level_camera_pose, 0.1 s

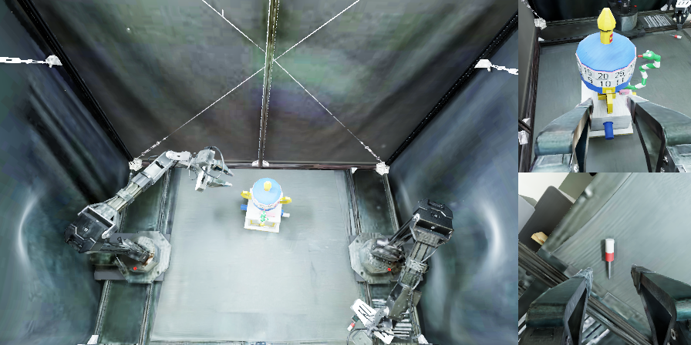R 399 1166 -16, -19 97 -18, -69 0 73, 37. L -73 928 448, 91 39 -16, -16 -3 -99, 33. Camera 1236, 3 89 46, 100 -3 0
R600791246481597482431500573037 L482732362591539484484497401033

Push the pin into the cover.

R599797245481597482433500574031 L482732362590540484484497401033
